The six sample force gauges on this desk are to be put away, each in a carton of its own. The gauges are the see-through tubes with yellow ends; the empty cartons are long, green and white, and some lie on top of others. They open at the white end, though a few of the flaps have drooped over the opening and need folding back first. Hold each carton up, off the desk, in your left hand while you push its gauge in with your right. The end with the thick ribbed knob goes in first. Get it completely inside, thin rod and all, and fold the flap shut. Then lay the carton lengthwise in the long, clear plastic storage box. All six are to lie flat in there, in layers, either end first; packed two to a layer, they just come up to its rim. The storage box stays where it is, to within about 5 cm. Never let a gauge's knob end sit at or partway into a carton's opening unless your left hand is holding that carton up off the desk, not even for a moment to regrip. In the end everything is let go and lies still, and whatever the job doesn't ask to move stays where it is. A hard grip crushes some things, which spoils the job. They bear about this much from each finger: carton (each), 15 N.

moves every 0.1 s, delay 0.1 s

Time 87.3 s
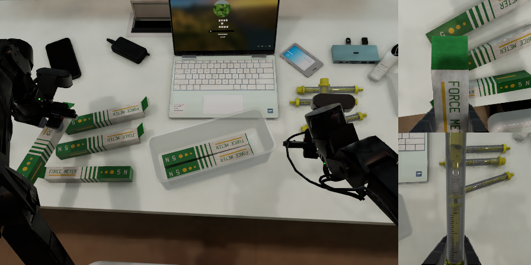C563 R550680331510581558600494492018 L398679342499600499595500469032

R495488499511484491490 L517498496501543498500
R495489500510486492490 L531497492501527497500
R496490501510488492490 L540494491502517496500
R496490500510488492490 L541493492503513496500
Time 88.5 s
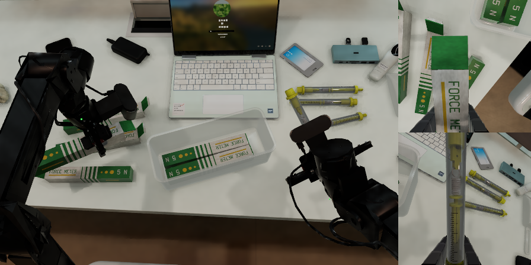C563 R547678327499563577587463531018 L430676333505600500546497411032

R496489500509492494490 L534495492501510496500
R495490499510491493490 L542494490502512495500
R496490500508494495490 L530496491501508496500
R496489500508494495490 L529496492501507496500
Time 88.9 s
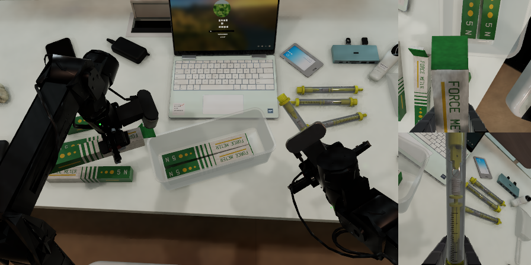C563 R546677326496558581580453537018 L441675330508600500533498406032

R496489500509494494490 L533496491501509496500
R495490499510492492490 L541494489501512495500
R496490500508494495490 L530495492501508495500
R496489500509495495490 L529495492501507495500
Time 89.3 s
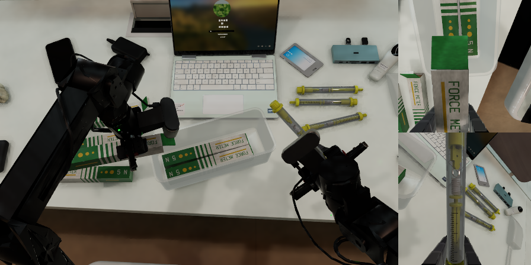C563 R545676325494553585572443540018 L453674326510600500521498402032

R495489499510494494490 L534495491501509496500
R495489499511493492490 L542493489501512495500
R496488500509495495490 L530495492500508495500
R496488500509495494490 L529497492499507496500
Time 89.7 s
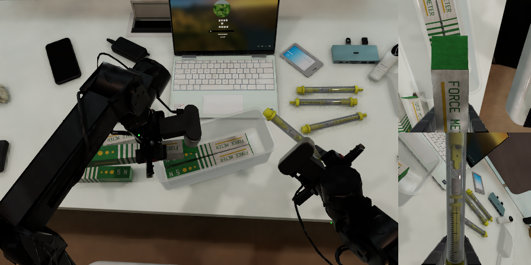C563 R544676323491545589562433541018 L466672322513599500507499400032

R495488498510494493490 L533496491500509496500
R495489498511493492490 L537496489500511496500
R496489500508496495490 L524497492499506497500
R495488499511495493490 L511499496499502497500
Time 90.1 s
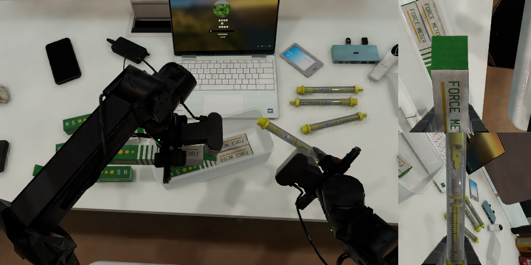C563 R543675322489539591551423539018 L476671319515599499495500400032

R494488496514493489490 L504499498
R493487495516492486490 L503499498
R493484496517492486490 L504499499
R493484496518493486490 L504499499
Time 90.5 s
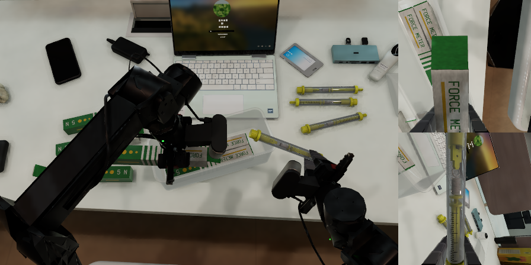C563 R541674320485528595533411532018 L476671319515599499495500400032

R492484496518493486490 L504499499
R490485496518493486490 L503499499
R489486497517494487490
R491486498513497491490
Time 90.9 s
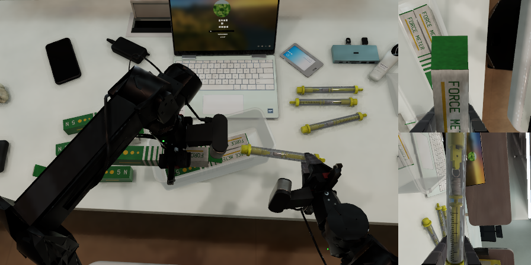C563 R538673318480515597511402517018 L477671319517599498495499400032

R493486500511498494490
R493489500510499495490
R491491499510498495490
R491489499511498495490
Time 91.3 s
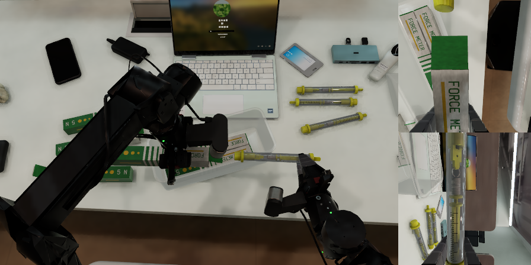C563 R536672318479509597501400509018 L477671319517599498496499400032

R494488500509499497490
R497489500506500500490
R499491500503500502490
R499493500502500502490
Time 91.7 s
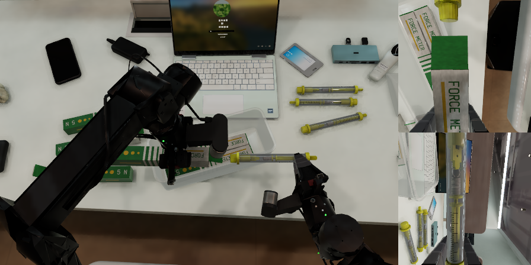C563 R534671318478503597495400502018 L477671319517598498496499400032

R499494500
R499494500
R499494500
R499495500
R499497501
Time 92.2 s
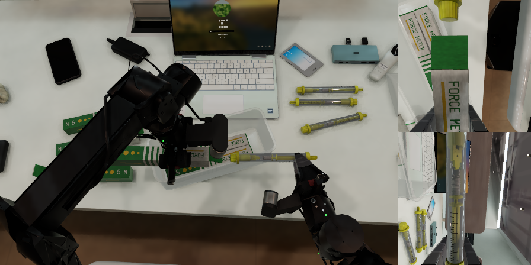C563 R534670318478502597496400501018 L477671319517598498496499400032

R499498501
hold
hold
hold
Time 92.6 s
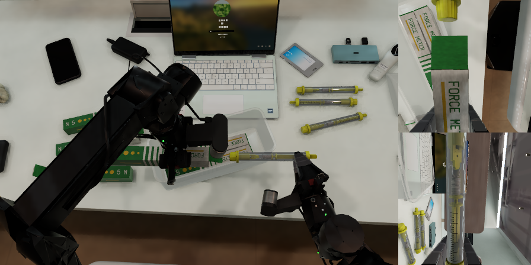C563 R534669318478501597496400500018 L477671319517598498496499400032

R497508498500500502490
R494515496500501503490
R490511496
R487500499
R491487500
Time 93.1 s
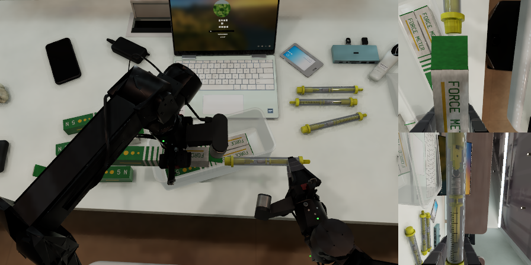C563 R530673317478501598498400501018 L477671319517598498496499400032

R496481500
R497481500
R494484500
R495503500
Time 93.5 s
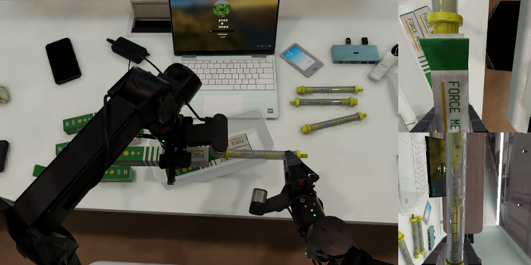C563 R528665317479499598500400499018 L477671319517598498496499400032

R496519500
R494519499
R490506499
R487499500
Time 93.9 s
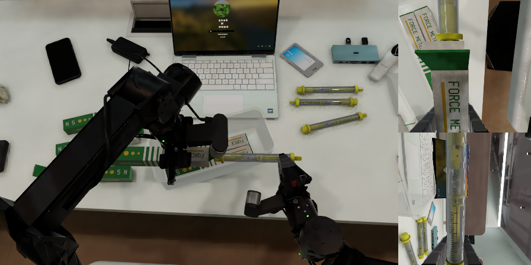C563 R526670318479501598498400501018 L477671319517598498496499400032

R487499500
R487500500
R487500500
R479500500
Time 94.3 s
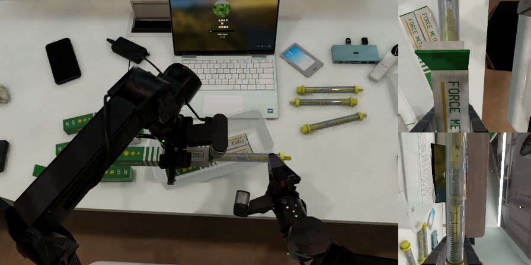C563 R520670318479500598499400500018 L477671319517598498496499400032

R471501500
R465501500
R464501501
R470500501
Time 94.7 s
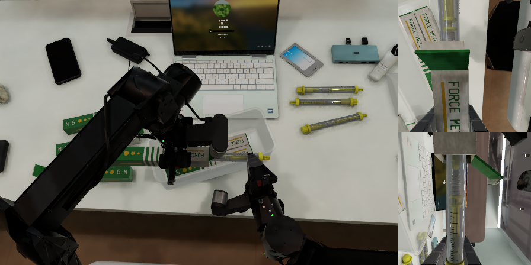C563 R508670318479500598499400500018 L477671319517598498496499400032

R470501500
R470502500
R475502500
R489502500499500498515
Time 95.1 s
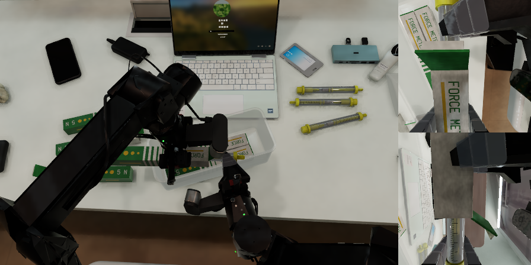C563 R496669319479500598500400500018 L477671319517599498496499400032

R498502500499500498515
R501503500500500499512
hold
hold
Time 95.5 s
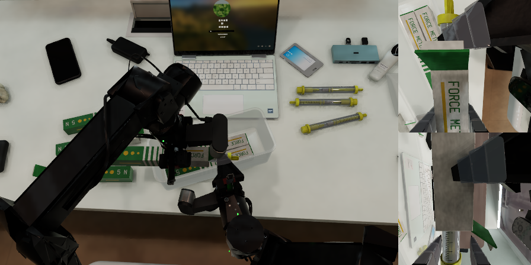C563 R495669319479499598500400499032 L477671319517599498496499400032

R500503500
R500502500
R507504498499495498500
R513506497500491498500
R510502499500492500500
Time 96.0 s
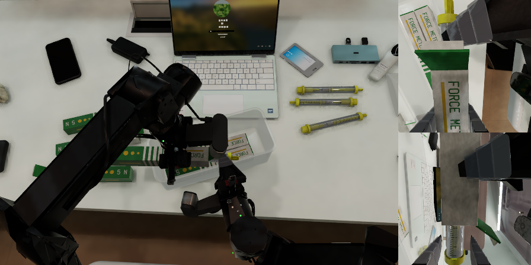C563 R496671318475501597498400500032 L477671319517599498496499400032

R504498498501487501500
R502496496501481501500
R502496494500478501500
R500496493500476501500
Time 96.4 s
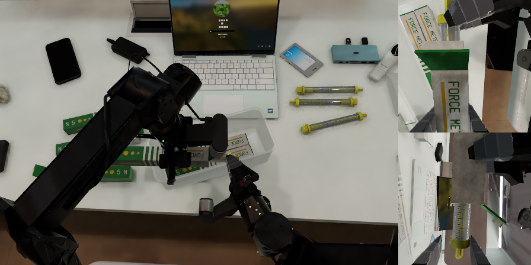C563 R500671317456501590497400500032 L477671319517599498496499400032

R500498493500476501500
R501500492500476500500
R501499491500475500500
R501499491500475500500
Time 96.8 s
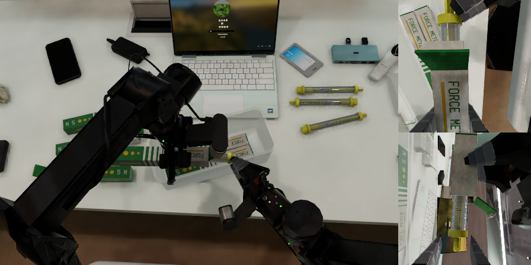C563 R501671316435501576497400499032 L477671319517598498496499400032

R501500490500475500500
R501500490499475500500
R500500492499484500500
R498499495499492500500
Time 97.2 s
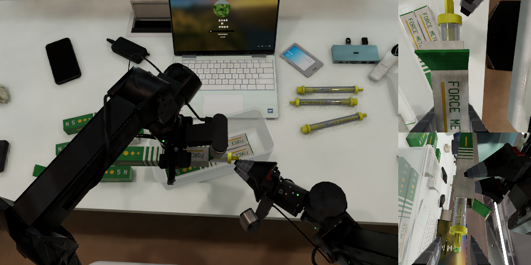C563 R503671314416501555497400499032 L477671319517598498496499400032

R498500498
R499499499
hold
hold
